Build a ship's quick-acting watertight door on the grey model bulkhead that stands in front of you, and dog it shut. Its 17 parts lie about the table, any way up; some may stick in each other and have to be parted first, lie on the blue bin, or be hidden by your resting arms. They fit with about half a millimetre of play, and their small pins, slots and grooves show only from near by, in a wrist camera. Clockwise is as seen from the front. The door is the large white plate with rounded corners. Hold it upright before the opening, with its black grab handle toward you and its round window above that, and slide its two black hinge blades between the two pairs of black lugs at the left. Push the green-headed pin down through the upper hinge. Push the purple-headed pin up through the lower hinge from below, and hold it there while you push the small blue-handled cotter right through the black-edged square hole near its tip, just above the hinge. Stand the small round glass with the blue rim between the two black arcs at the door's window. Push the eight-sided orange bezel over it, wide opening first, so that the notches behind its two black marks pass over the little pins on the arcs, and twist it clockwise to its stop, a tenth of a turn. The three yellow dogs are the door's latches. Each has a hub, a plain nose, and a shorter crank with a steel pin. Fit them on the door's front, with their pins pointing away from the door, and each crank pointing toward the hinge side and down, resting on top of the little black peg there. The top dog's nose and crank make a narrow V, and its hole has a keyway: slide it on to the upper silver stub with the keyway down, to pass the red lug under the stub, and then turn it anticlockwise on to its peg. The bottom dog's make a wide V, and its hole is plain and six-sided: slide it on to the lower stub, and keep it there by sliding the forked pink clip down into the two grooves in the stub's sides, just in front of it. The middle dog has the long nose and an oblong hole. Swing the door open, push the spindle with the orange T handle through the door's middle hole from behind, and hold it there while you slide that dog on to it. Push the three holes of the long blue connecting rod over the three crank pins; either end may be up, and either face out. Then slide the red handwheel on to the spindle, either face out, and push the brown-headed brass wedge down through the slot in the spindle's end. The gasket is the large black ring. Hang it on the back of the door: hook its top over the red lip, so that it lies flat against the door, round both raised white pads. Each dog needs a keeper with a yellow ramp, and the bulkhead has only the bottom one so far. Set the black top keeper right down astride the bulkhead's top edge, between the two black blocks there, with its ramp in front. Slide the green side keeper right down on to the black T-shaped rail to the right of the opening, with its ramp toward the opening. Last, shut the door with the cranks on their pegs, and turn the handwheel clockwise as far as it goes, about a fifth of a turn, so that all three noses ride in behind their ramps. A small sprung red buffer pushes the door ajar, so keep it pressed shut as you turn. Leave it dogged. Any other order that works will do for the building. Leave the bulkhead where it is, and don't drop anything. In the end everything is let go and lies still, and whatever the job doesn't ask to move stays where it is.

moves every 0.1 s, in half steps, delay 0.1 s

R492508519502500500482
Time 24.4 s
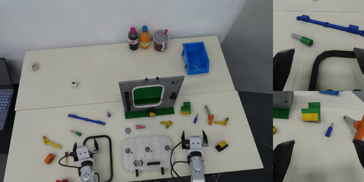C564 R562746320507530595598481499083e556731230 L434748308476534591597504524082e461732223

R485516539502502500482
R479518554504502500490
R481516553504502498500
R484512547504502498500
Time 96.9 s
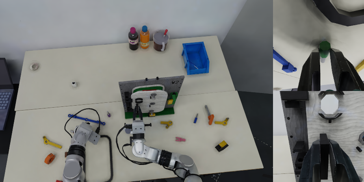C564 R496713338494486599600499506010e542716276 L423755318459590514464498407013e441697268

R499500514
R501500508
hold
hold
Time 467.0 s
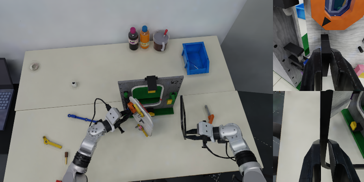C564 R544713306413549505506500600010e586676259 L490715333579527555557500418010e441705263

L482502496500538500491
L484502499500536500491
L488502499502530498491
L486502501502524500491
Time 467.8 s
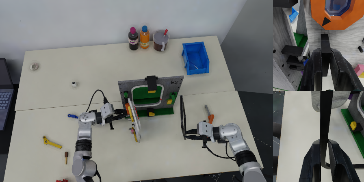C564 R544713306413549505506500600010e586676259 L487715332593526526527499404010e449700273

hold
hold
R475486490498490498492
R450472477496480498492
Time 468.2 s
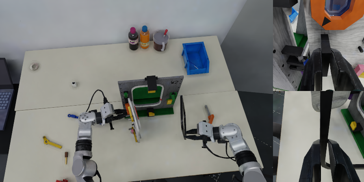C564 R544713306413549505506500600010e586676259 L487715332593526526527499404010e449700273

R444470475496476498492
R435480482496474498492
R426488491498470498492
R422488497502470498492
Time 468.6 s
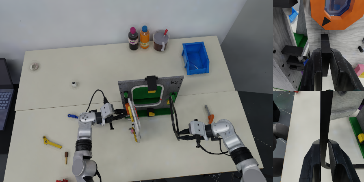C564 R534709304413550493493501600010e585675262 L487715332593526526527500404010e449700273

R425496505504474500492
R433504512504480500492
R444508519504484500492
R456504518504490500492
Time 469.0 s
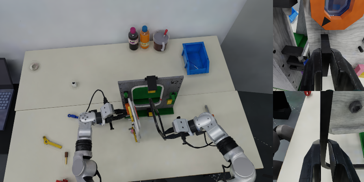C564 R521709304415549479476502597010e579678271 L487715332593526526527500404010e449700273

R466504517504494500492
R473506514
R477506514504496498492
R481504510
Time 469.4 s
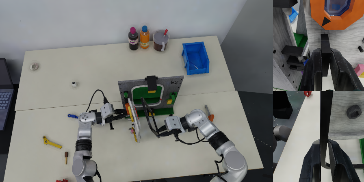C564 R515711306416549476473501596010e575680276 L487715332593526526527500404010e449700273

R485504511
R485504509
R483504507
R483504507502496498492
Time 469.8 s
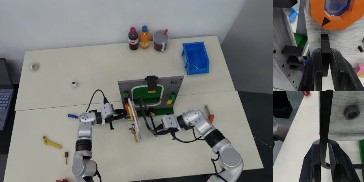C564 R513713308417549475472501596010e573681278 L487715332593526526527500404010e449700273

R488502505
R492498503
R496494502
R494494499
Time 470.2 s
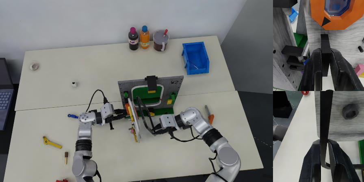C564 R512714309417550475472501596010e571682279 L487715332593526526527500404010e449700273

R494494497
R494494497
R496496498
hold
